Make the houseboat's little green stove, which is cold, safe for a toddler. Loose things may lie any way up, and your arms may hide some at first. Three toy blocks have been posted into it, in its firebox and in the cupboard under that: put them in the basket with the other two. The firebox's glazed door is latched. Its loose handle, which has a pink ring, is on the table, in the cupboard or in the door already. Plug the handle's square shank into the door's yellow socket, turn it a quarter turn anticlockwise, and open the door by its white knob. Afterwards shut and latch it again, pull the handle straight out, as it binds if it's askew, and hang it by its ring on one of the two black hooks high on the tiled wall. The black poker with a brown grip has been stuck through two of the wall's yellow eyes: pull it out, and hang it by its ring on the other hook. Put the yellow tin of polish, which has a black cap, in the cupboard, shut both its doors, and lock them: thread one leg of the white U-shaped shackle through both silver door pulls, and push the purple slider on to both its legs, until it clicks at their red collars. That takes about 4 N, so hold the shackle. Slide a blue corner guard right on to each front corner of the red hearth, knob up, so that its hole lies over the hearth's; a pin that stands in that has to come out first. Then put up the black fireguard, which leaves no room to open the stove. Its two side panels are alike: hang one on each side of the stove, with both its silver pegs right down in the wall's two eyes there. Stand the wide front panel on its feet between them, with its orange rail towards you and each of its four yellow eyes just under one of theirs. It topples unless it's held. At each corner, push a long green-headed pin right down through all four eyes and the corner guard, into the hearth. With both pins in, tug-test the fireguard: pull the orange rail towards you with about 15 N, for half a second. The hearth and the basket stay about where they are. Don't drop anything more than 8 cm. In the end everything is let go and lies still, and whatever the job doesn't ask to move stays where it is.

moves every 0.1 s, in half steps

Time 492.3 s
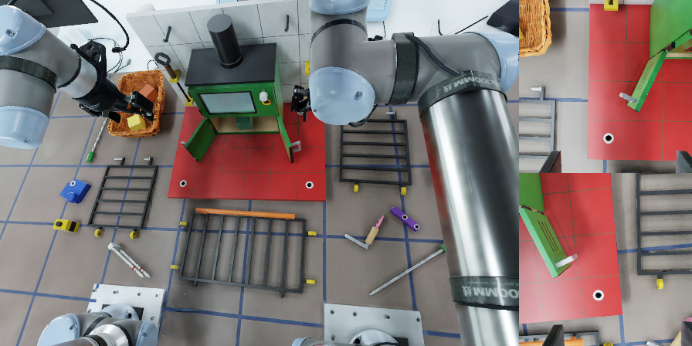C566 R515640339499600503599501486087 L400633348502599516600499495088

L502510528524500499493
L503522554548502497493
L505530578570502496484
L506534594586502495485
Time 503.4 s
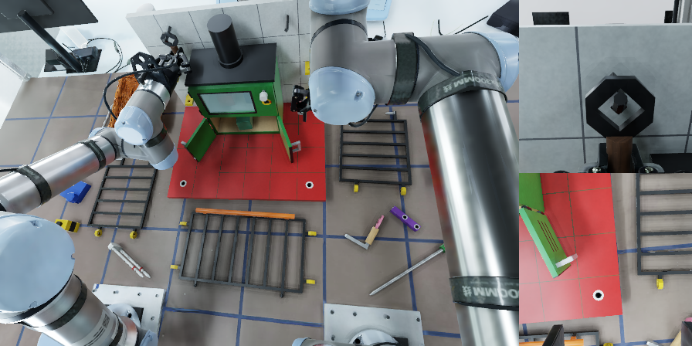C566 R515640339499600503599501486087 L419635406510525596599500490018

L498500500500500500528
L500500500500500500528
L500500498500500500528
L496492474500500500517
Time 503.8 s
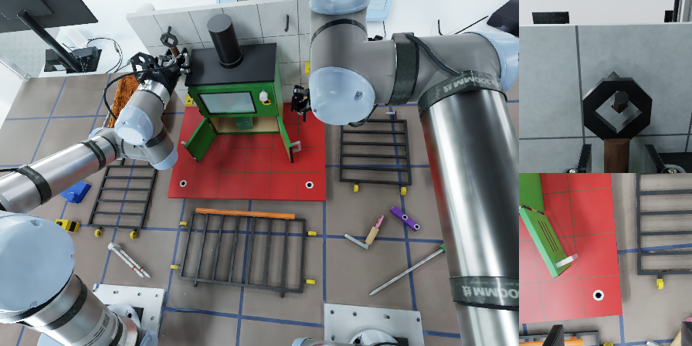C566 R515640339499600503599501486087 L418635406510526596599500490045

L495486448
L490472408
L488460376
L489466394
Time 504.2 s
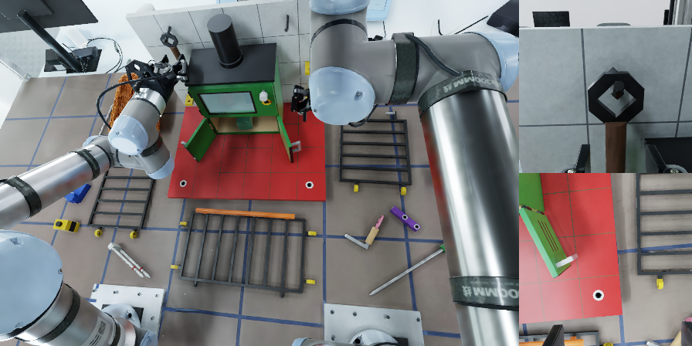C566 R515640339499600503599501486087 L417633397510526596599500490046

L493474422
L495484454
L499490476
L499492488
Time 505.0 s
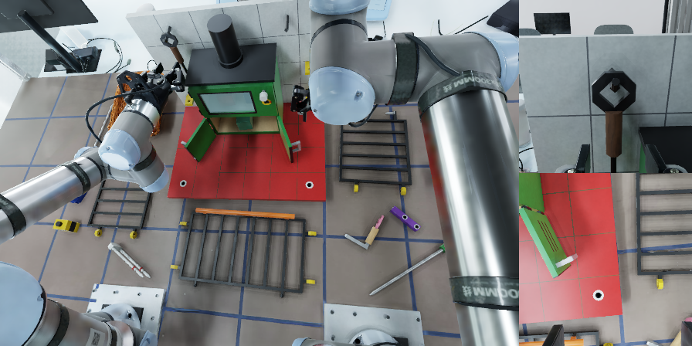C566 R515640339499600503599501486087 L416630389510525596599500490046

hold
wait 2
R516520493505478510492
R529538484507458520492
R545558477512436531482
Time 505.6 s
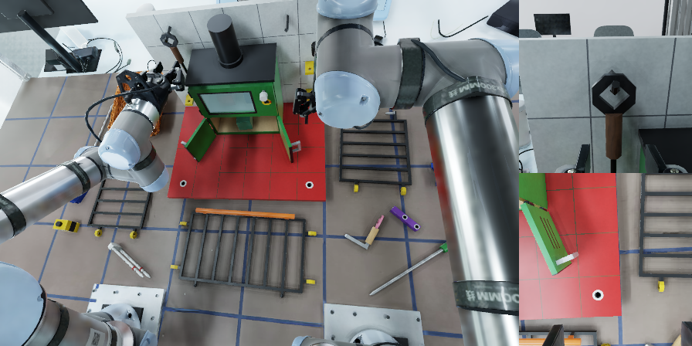C566 R516642339495600503600505493084 L417630389510525596599500490046

R556570470514420539482
R562578466517412543480
R564582464519406545481
R566584464521404547480
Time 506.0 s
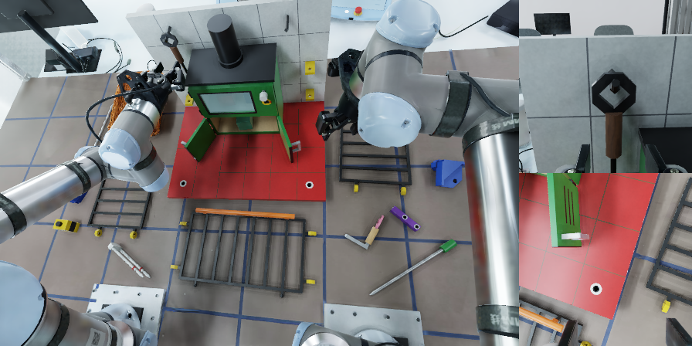C566 R524651335477597504593521529066 L417630390510525596599500490046

R568584462521404547482
R568586460521404549480
R568588460519404549482
R568588460519404549480
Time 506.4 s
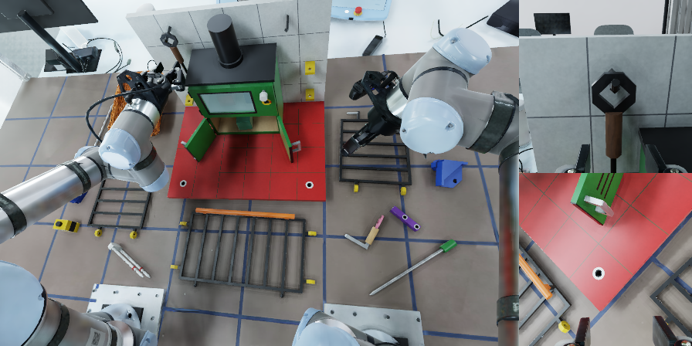C566 R532661330458591497568534565047 L417630390510525596599500490046

R568586460519404549481
R570586460519404549480
R570584462521404549481
R572586461519402549488
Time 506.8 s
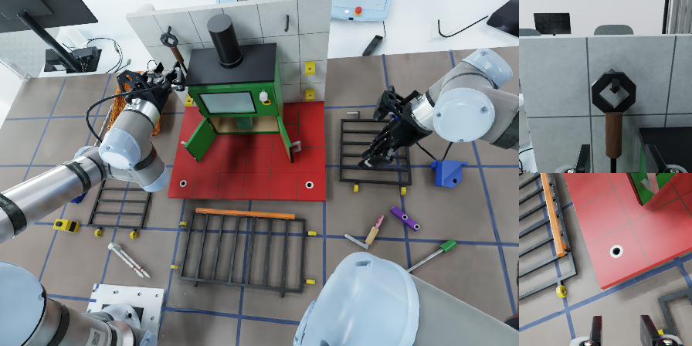C566 R540672325444581484529538588029 L417630390510525596599500490046

R572586459519402549489
R572586459519402549500
R573586457519402549500
R573586457519402549500
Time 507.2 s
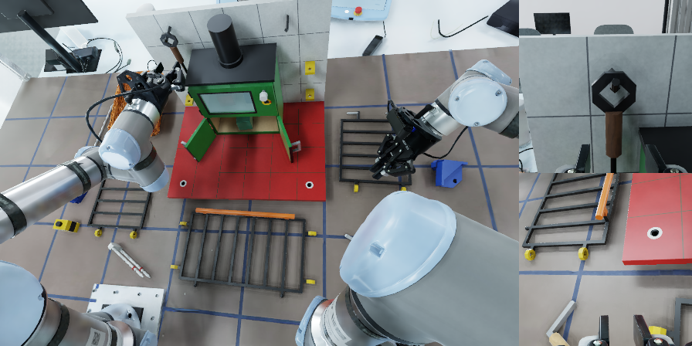C566 R549683320439571465484532593022 L417631390510525596599500490046

R574586459517402549500
R574588459517402549500
R576588459517402547500
R574586461517406547500
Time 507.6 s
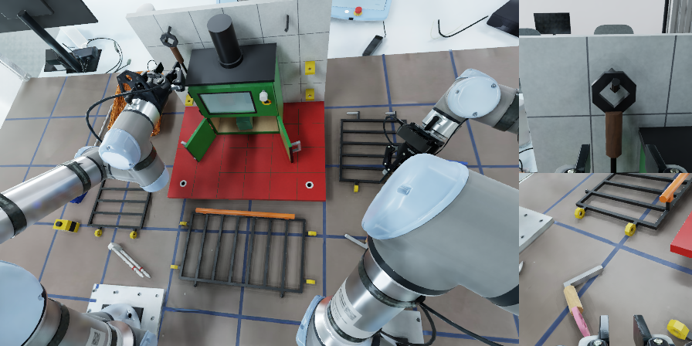C566 R558693315444563446442518580022 L417631390510526596599500490046

R572584461517408545500
R552562473512432533500
R535542482507454524500
R519524489505474514500
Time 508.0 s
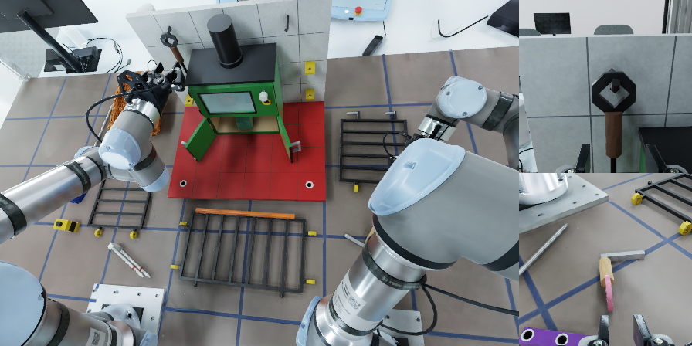C566 R564701312454559434419503559022 L417630389510525596599500490046

R510512495502486506500
R504506498500494504500
hold
hold
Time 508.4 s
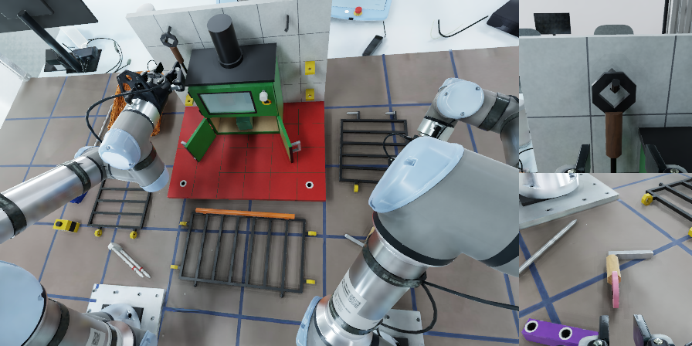C566 R565702311455558432417501555022 L417630389510525596599500490046

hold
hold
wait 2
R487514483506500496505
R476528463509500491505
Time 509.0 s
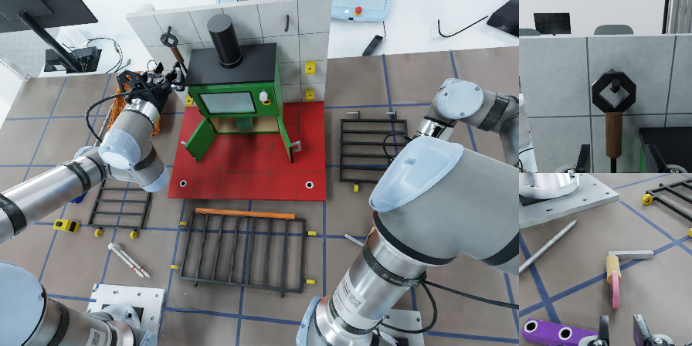C566 R565703311455558432417501555022 L417630389510525596599500490046

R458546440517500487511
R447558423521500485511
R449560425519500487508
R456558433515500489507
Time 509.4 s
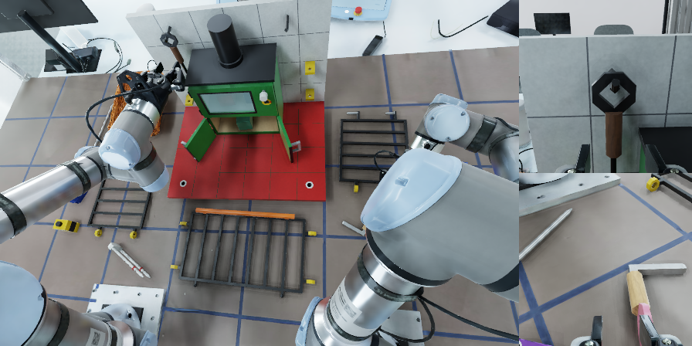C566 R560709303459565437417501555032 L417630389510525596599500490046

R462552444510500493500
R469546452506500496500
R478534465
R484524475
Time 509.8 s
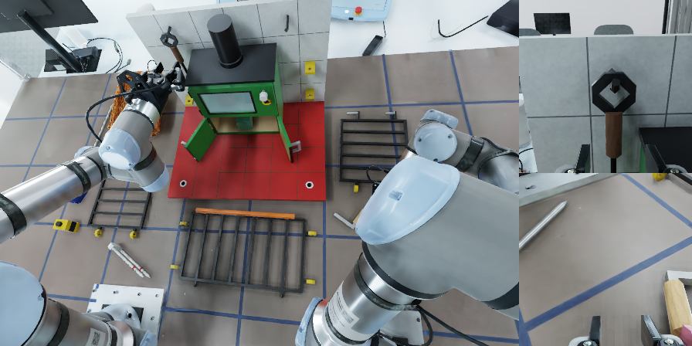C566 R556715297460568438417501555034 L417630389510525596599500490046

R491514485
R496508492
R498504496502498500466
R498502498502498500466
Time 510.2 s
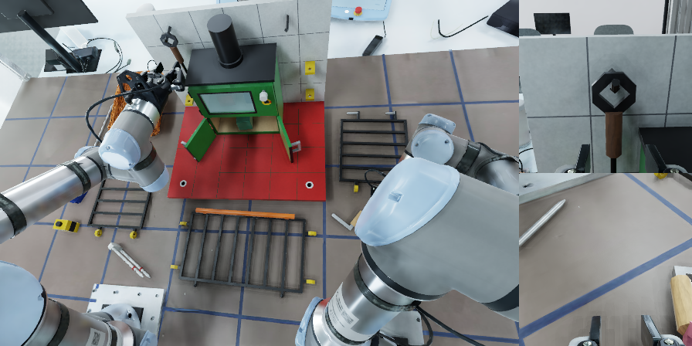C566 R555716295460568439417501555034 L417630389510525596599500490046

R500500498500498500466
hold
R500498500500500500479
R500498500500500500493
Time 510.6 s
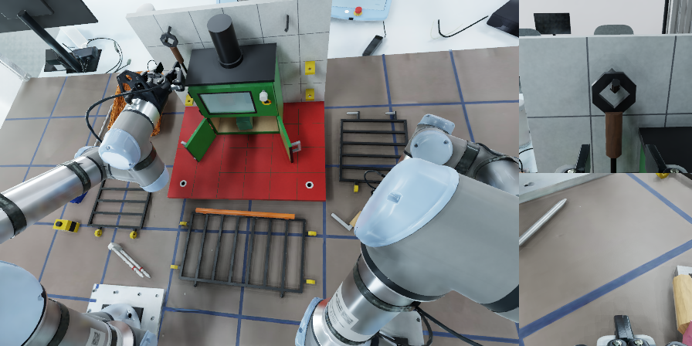C566 R555716295461569439416501555000 L417630389510525596599500490046

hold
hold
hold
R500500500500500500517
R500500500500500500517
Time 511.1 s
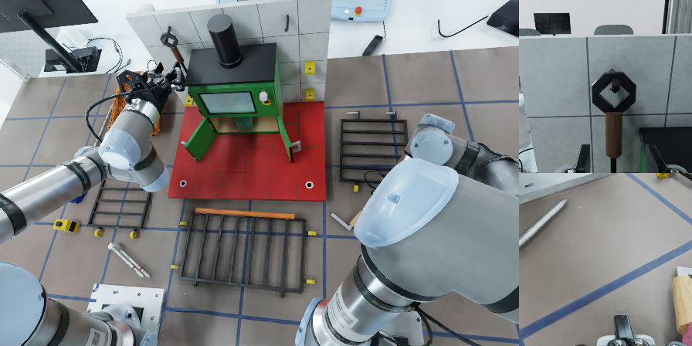C566 R555716295461568439416501555000 L417630389510525596599500490046

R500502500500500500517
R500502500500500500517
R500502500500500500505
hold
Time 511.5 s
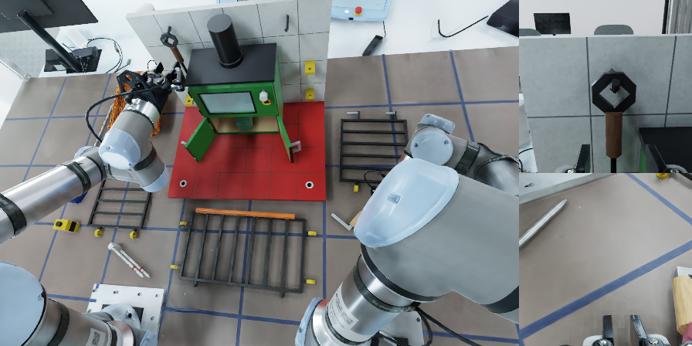C566 R555716295461569439416501555017 L417630389510525596599500490046

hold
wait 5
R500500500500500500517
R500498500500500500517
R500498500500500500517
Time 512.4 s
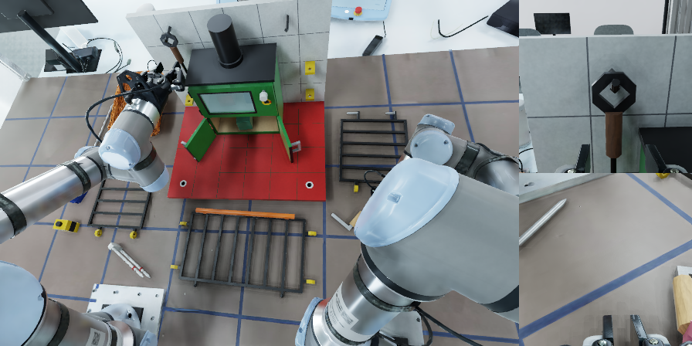C566 R555717295461568439416501555023 L417630389510525596599500490046

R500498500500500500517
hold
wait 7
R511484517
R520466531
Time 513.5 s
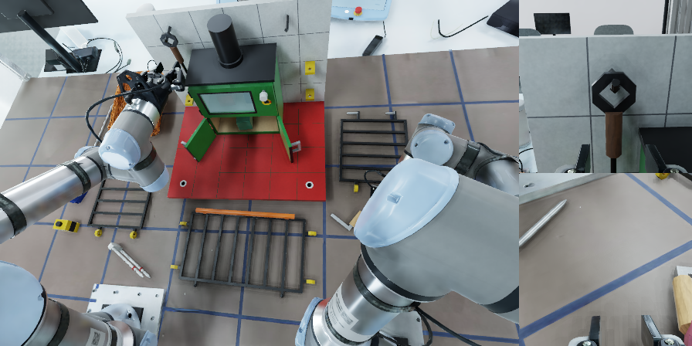C566 R555716296461569439416501555034 L417630389510525596599500490046

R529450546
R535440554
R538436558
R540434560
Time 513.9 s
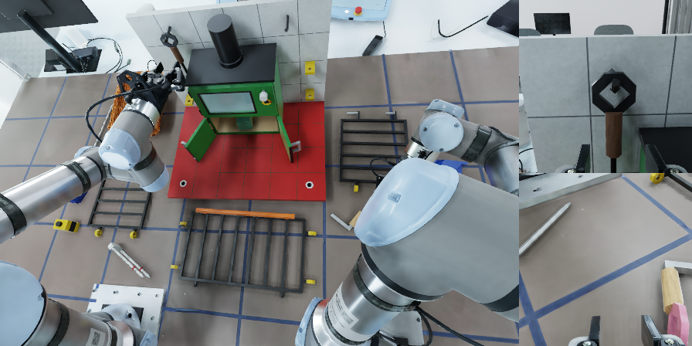C566 R559709302461569439416501555034 L417630389510525596599500490046

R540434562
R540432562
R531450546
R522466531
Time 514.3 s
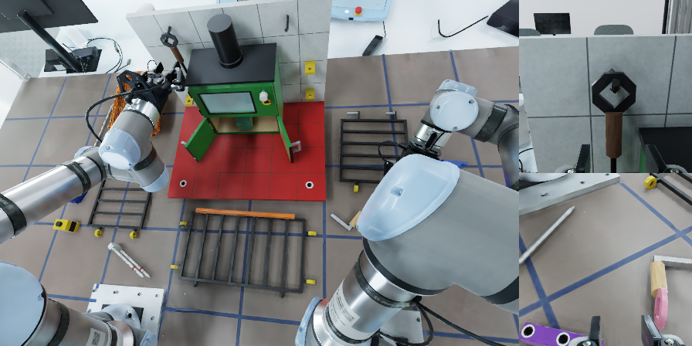C566 R563701309461569439416501555034 L417630389510525596599500490046

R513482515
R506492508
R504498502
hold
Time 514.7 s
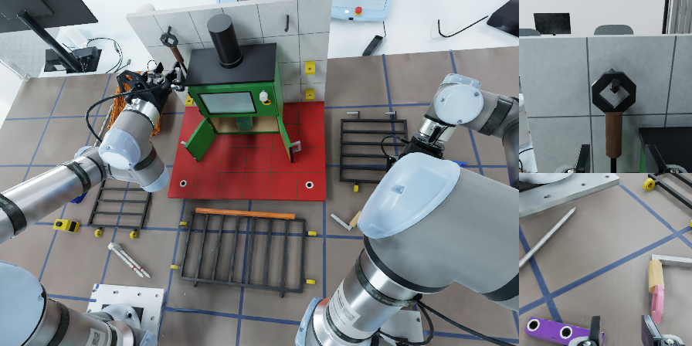C566 R564699311461569439416501555034 L417630389510525596599500490046

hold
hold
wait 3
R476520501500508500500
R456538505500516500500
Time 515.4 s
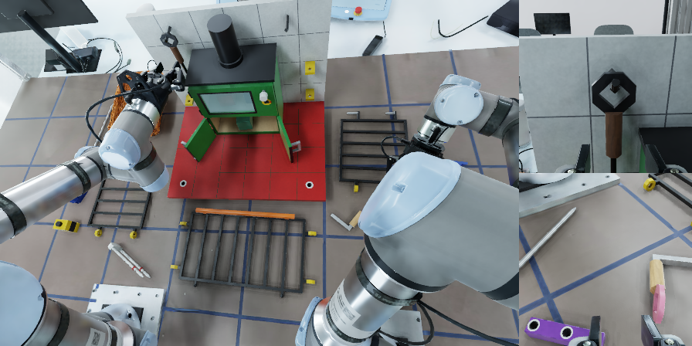C566 R564700310460568439417501555034 L417630389510525596599500490046

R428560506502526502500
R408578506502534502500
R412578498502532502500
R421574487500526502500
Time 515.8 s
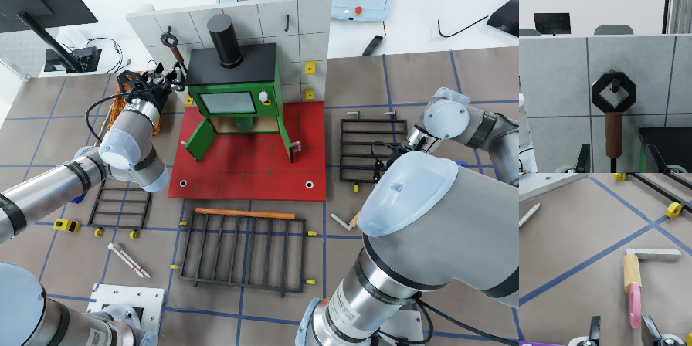C566 R555708311453569445424500565034 L417630389510525596599500490046

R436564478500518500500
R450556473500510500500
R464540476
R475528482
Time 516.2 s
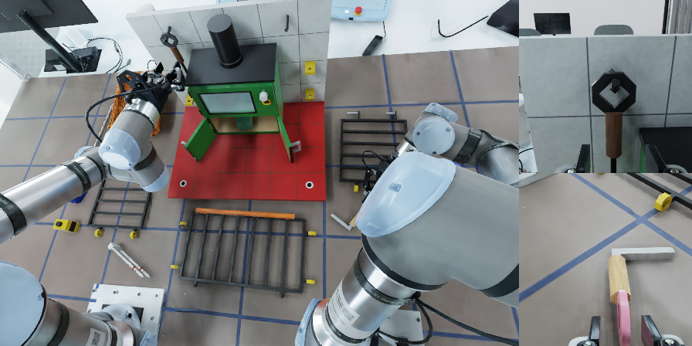C566 R548715308450568447428500569034 L417630389510525596599500490046

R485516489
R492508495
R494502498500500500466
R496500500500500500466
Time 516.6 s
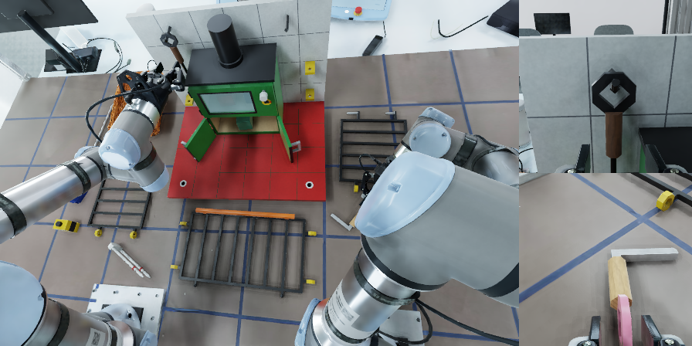C566 R547717307450568447428500569034 L417630389510525596599500490046

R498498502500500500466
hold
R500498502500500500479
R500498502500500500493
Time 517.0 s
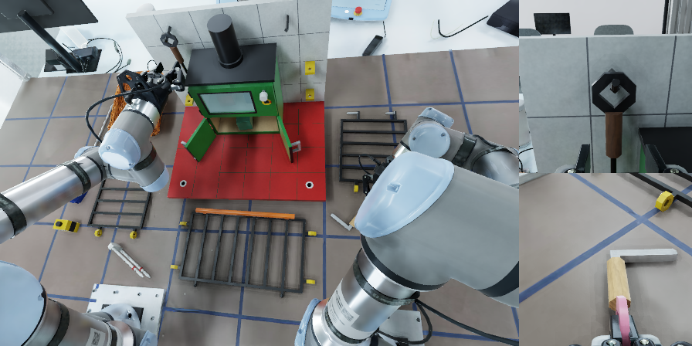C566 R547717307450568447428500569006 L417630389510525596599500490046

R500498502500500500493
R502500500500500500493
R502500500
R502472500
R502444500
R496412502500506502493
R492388506500510502493
R464368528499530508493
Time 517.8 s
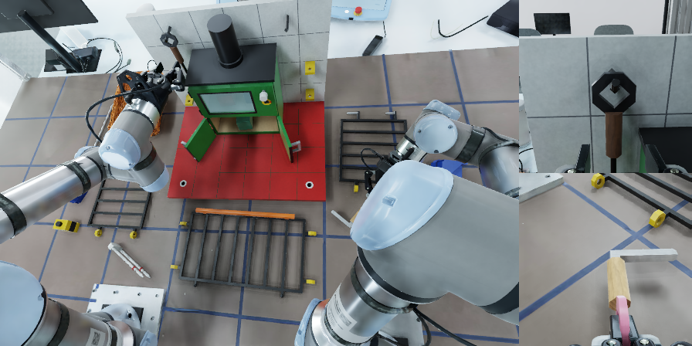C566 R546708307448568448429500571006 L417630389510525596599500490046

R439354550495548512493
R409354576495562516493
R388358595493568516493
R371370608493570518493
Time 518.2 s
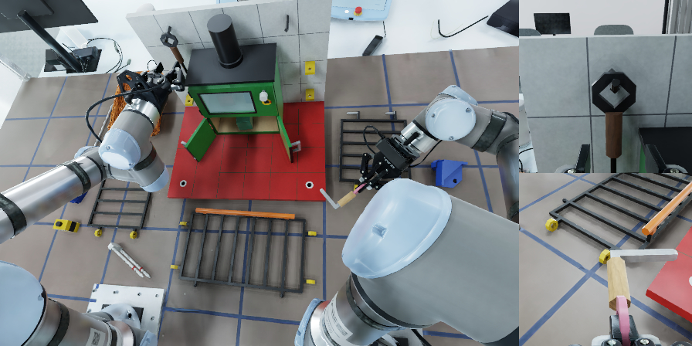C566 R537690315434564461447498585006 L417630389510525596599500490046

R359380619493568516493
R353390623493566516493
R350396628493564516493
R348398628493564518493
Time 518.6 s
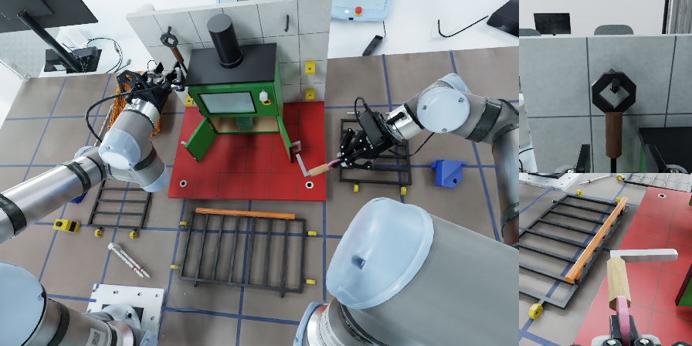C566 R519677330421558480474498596006 L417630389510525596599500490046

R348400630495564518493
R359404617495560516493
R372410606495554516493
R408432574497540512493
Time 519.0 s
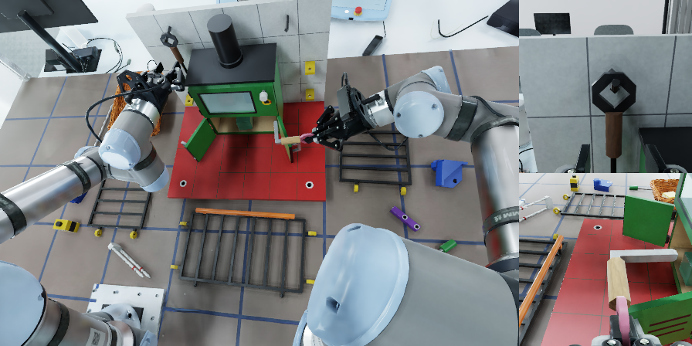C566 R502666345415553500499499600006 L417630389510525596599500490046

R439454546497526508493
R465474524498514506493
R483488511498506502493
R492496504
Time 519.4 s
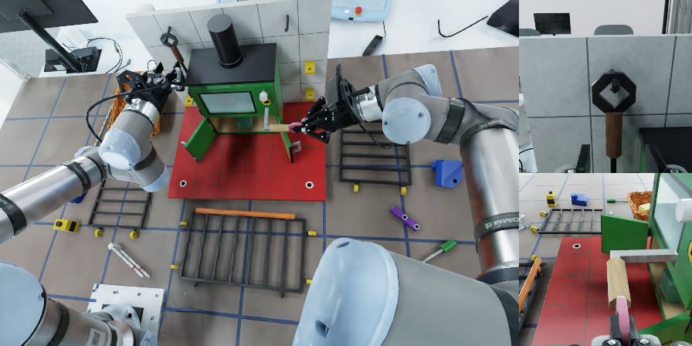C566 R497661349414550506507500600006 L417630389510525596599500490046

R496500502
hold
hold
hold
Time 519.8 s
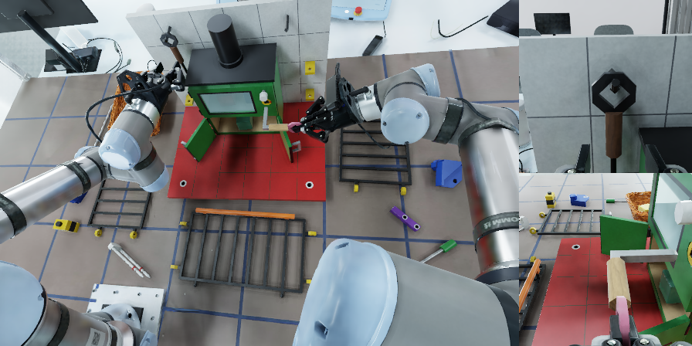C566 R496661350414550506507500600006 L417630389510525596599500490046

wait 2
R502500506
R503500514502500498493
R501500520
R502500526504502498493
R499500522
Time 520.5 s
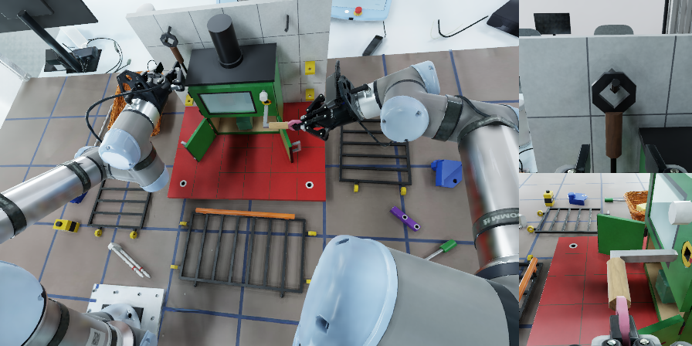C566 R497661352414551507508499600006 L417630389510525596599500490046

R501500516
R499498510
R500498504
hold
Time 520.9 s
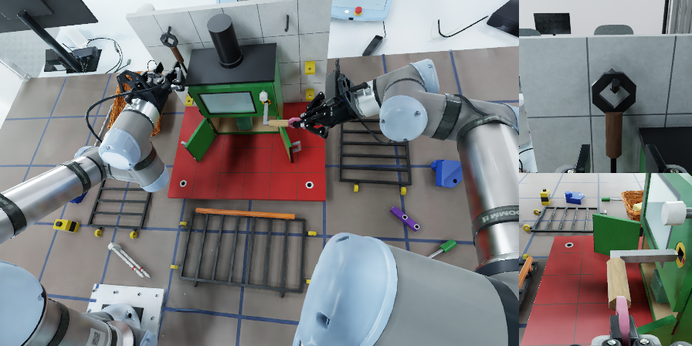C566 R497661353414551508508498600006 L417630389510525596599500490046

R500500504
R500500504
R500500506
R500500506
R498500506
R500500506
